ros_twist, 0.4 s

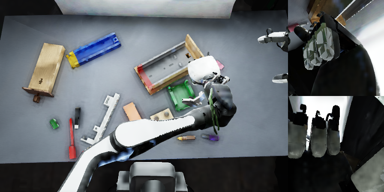R 475 -358 205, -8 80 -60, -89 -33 -31, 100, tips 33 135 69, 34 8 81, 25 72 4, 39 72 -9, 54 69 -26. L 471 -221 49, 28 -71 -64, 93 37 0, 38, tips 29 -101 70, 31 -40 71, 17 -69 6, 32 -69 -7, 46 -70 -20. Camera 155 8 867, 29 2 -96, 0 -100 -2

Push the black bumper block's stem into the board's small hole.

right_twist: {linear: {x: 0.000, y: 0.000, z: 0.000}, angular: {x: 0.00, y: 0.00, z: 0.00}}
right_gripper: {position: 0.100}
right_thumb: {thumb_x: 0.000, thumb_y: 0.000, thumb_z: 0.000}
right_index: {index_x: 0.000, index_y: 0.000, index_z: 0.000}
right_middle: {middle_x: 0.000, middle_y: 0.000, middle_z: 0.000}
right_ring: {ring_x: 0.000, ring_y: 0.000, ring_z: 0.000}
right_little: {little_x: 0.000, little_y: 0.000, little_z: 0.000}
left_twist: {linear: {x: -0.001, y: 0.000, z: -0.021}, angular: {x: 0.02, y: 0.01, z: 0.02}}
left_gripper: {position: 0.000}
left_thumb: {thumb_x: 0.002, thumb_y: 0.013, thumb_z: -0.003}
left_index: {index_x: 0.000, index_y: -0.011, index_z: -0.004}
left_middle: {middle_x: 0.000, middle_y: 0.000, middle_z: 0.000}
left_ring: {ring_x: 0.000, ring_y: 0.000, ring_z: 0.000}
left_little: {little_x: 0.000, little_y: 0.000, little_z: 0.000}
